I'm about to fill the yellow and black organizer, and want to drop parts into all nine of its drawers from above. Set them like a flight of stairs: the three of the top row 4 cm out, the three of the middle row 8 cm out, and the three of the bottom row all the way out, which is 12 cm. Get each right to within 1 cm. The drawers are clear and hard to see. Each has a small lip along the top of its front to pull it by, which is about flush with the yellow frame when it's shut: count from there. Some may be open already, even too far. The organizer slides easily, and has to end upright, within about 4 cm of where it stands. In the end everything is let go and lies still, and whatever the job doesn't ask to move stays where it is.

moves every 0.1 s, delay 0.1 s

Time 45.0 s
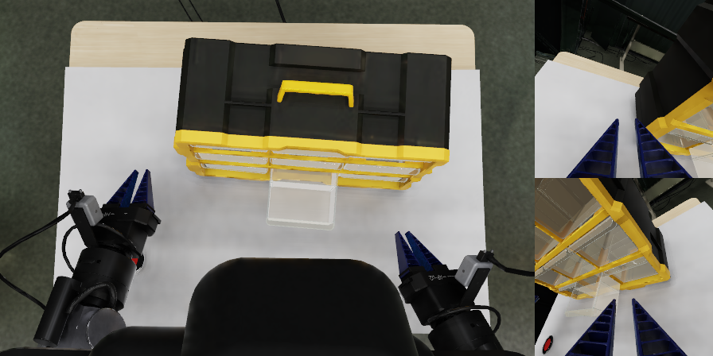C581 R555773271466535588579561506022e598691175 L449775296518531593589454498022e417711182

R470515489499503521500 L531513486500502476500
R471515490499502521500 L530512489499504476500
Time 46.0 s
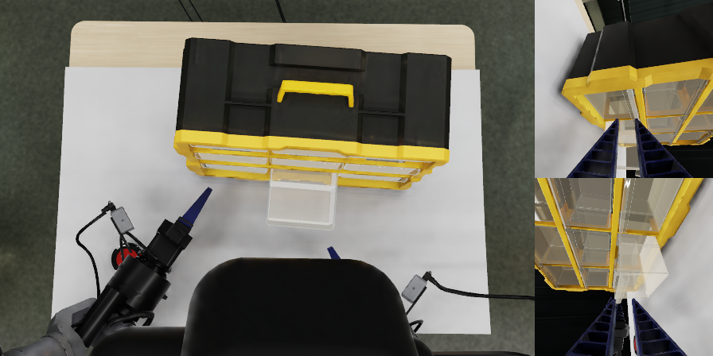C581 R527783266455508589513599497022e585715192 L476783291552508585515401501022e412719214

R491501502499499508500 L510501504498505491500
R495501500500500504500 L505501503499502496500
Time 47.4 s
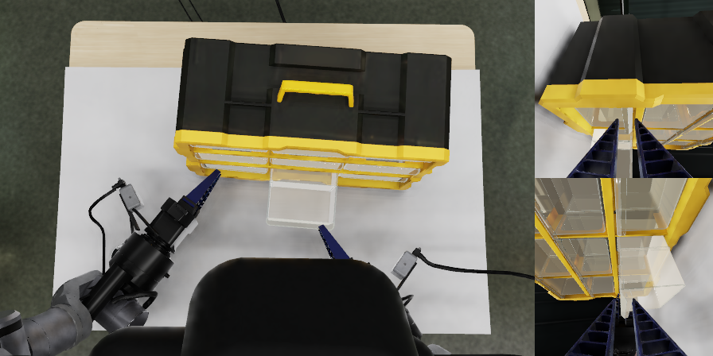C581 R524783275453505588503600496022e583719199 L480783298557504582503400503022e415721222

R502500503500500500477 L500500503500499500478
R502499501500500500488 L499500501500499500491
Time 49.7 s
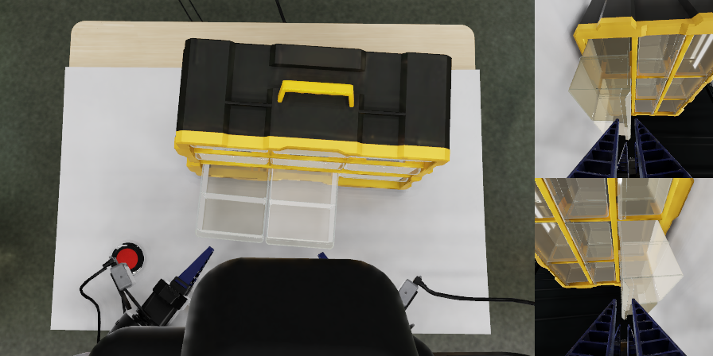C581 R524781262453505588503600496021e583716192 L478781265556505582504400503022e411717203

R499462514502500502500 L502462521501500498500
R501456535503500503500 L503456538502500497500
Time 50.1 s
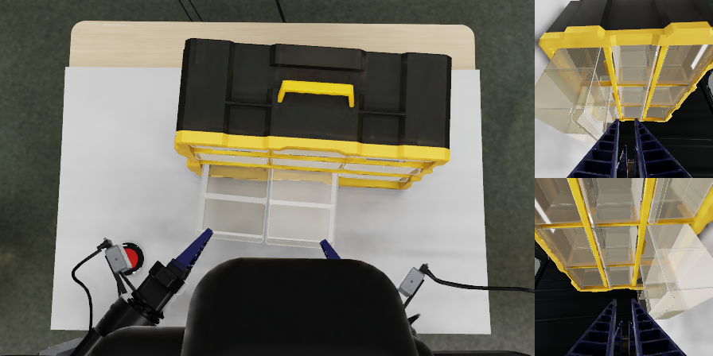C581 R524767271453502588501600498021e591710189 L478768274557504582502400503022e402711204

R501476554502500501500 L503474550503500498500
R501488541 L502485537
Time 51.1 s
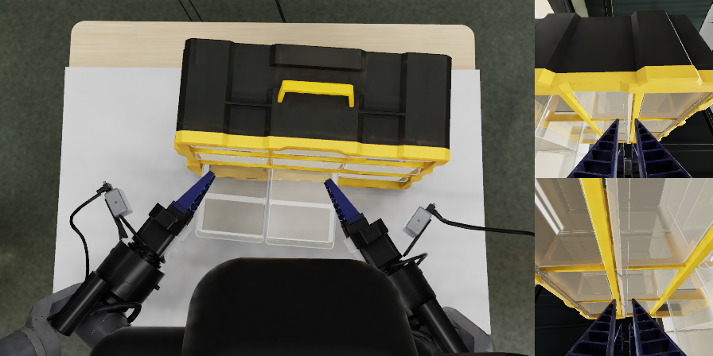C581 R525759291453500588500600500021e595711197 L479759294557500582500400500022e400710212

R503500515 L501499515
R502501512 L501500512
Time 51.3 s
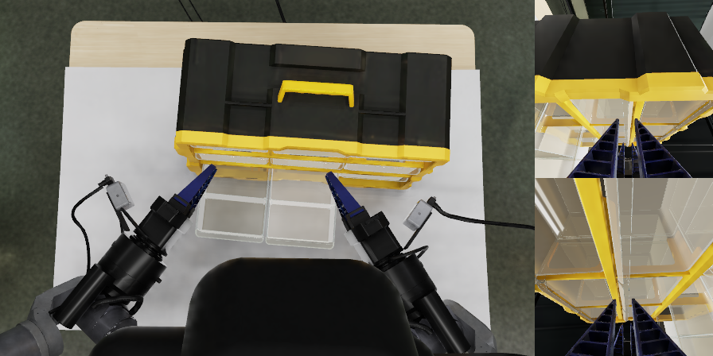C581 R526759294453500588500600500021e595712198 L480759297557500582500400500022e400711213

R501501506500499500478 L501500507500500500478
R500501502500499500478 L500500503500500500478
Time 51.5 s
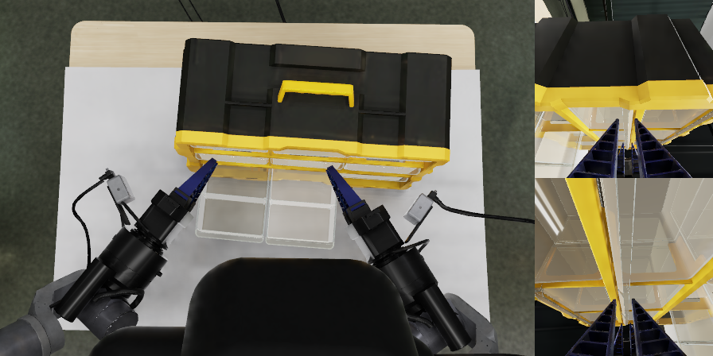C581 R526759296453500588500600500016e595712200 L480759299557500582500400500016e400711215

R500500501500500500489 L500501500500500500489
R500500501500500500489 L500501500500500500489
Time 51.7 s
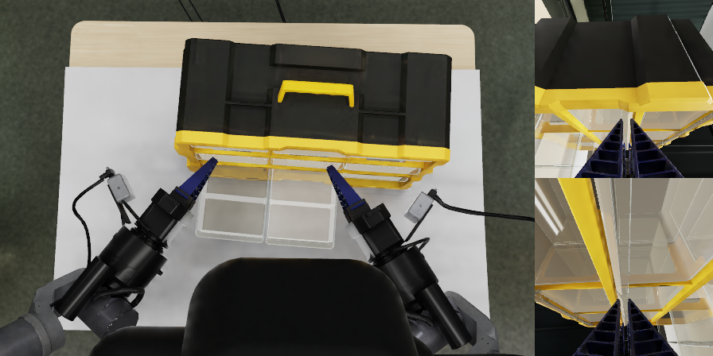C581 R526759296452500588500600500011e595712200 L480759299557500582500400500011e401711215

R500500500500500500489 L500501501500500500489
R500500495 L499501496
R499500490 L499500490
R499500477 L499501476
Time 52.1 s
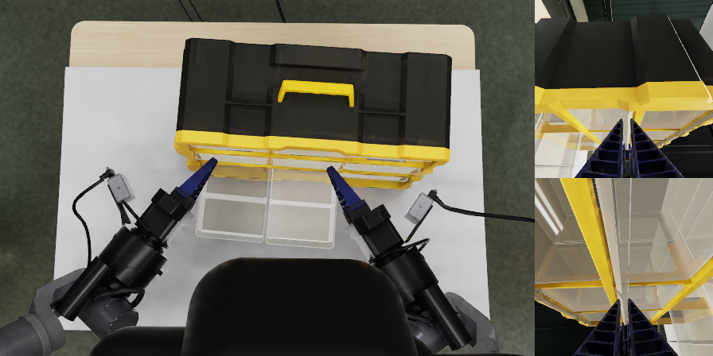C581 R526759296453500588500600500011e595712199 L480759298557500582500400500011e401711214

R498500467 L498501465
R498500462 L498501461
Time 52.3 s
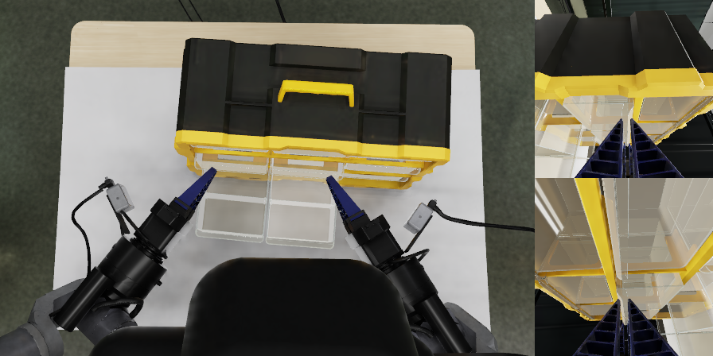C581 R526759290453500588500600500011e595711196 L480759293557500582500400499011e400710211

R498500462 L498501461
R499500472 L499501472
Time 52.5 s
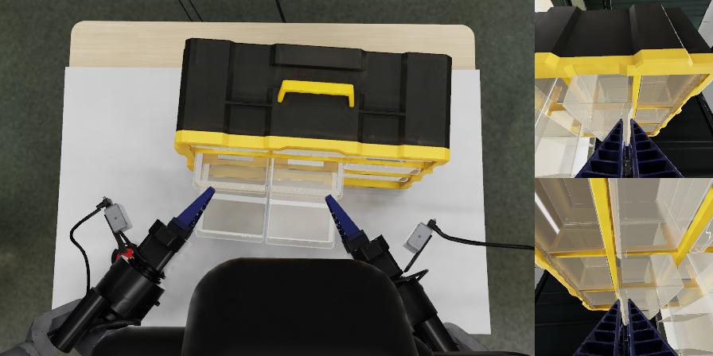C581 R525759283453500588500600500011e595709192 L479759285557499582500400499011e399709207

R499500483 L499501482
R500500492 L500500491
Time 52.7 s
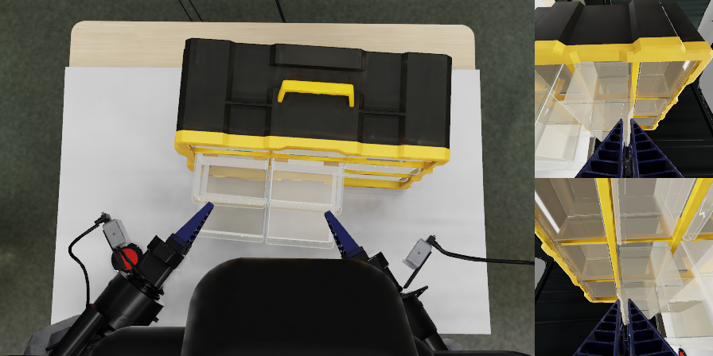C581 R525759278453500588500600500011e595708190 L479759281556499583500400499011e399708204

R500500496 L500501495
L500501498
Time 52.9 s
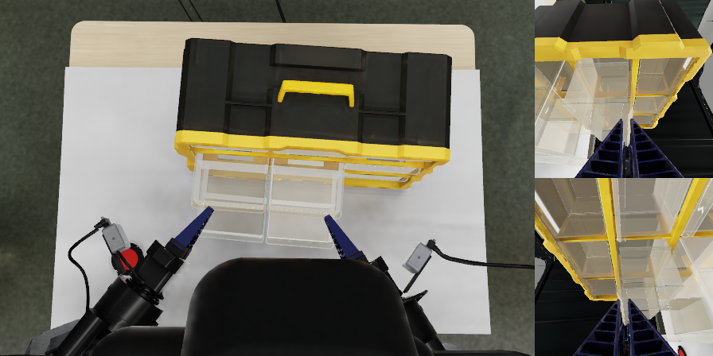C581 R525759277453500588500600500011e595707189 L479759280556500583500400500011e399708204

L500500498
L500500498
L500501498
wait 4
R500500500500500500514 L500500499499500500514
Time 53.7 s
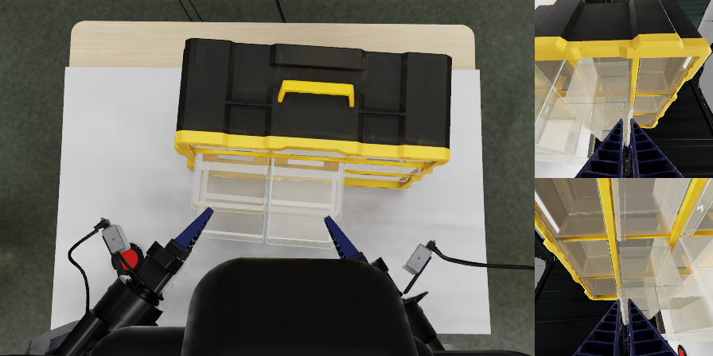C581 R525759276452500588500600500011e595707189 L479759279557500582500400500011e399708203

R500500499500500500511 L500500498499500500511
R500500493500500500508 L499500493500500500509
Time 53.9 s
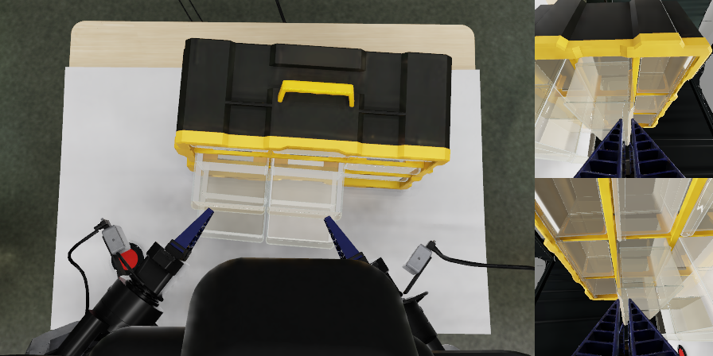C581 R525759276453500588500600500017e595707189 L479759279557500582500400500017e399708203

R499500487 L499499488
R498499471501500500500 L498497473
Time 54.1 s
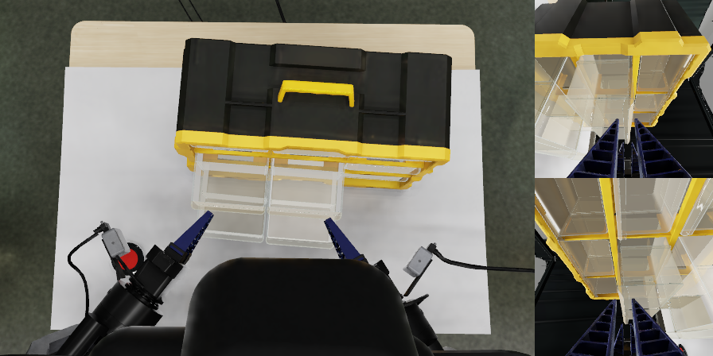C581 R525759275453500588499600500021e595707188 L479759277557500582500400500022e398707202

R498497459 L498495461502500500500
R498493463503499499500 L498489465504500499500
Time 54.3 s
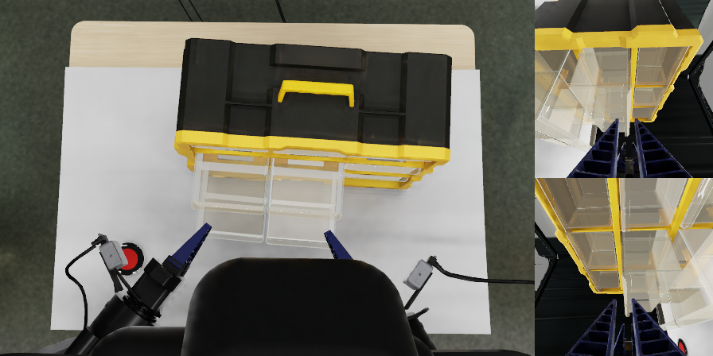C581 R525758268453498588499600501021e594705185 L478758270557500582500400499022e398706199

R499487474506499499500 L497485475506499500500
R501483493508500499500 L496480494509499500500
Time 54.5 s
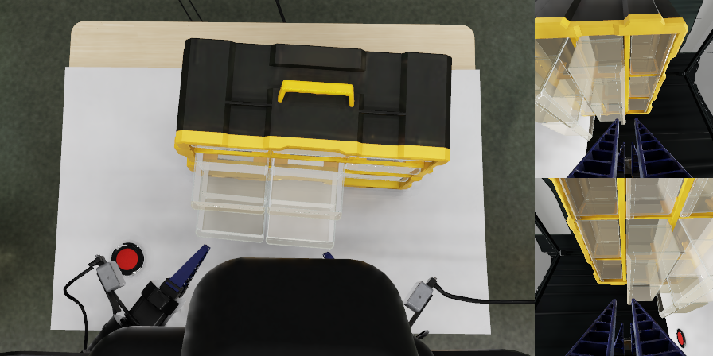C581 R524755261452496588500600505021e594703182 L478756264557496582500400496022e398705196

R501481506510500499500 L497478508511500499500
R502478527514500500500 L498476529515500499500
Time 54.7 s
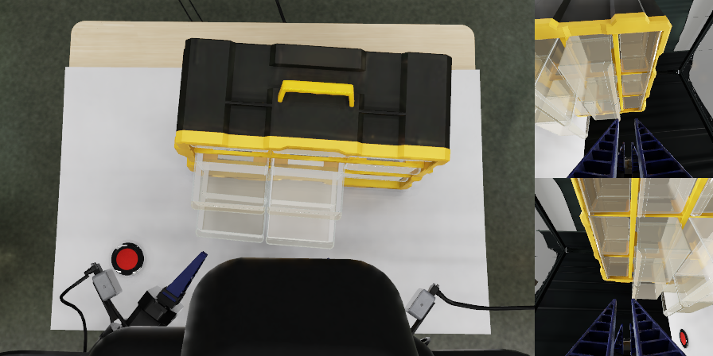C581 R524752260452491587500599511021e594703182 L477752262556491582499401490022e398705195

R502478541516500499500 L498476542516500499500
R503481548517500499500 L499478550517500499500
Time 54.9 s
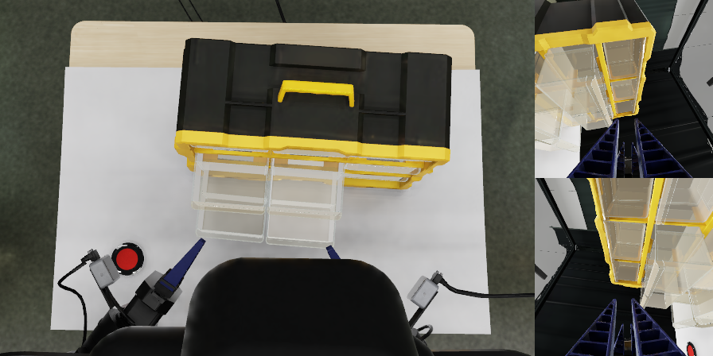C581 R525747266452482586501598521021e594705185 L477748269556482581499402480022e399707199

R503484549516500499500 L499481551517500500500
R503487546515500499500 L500484547516500500500
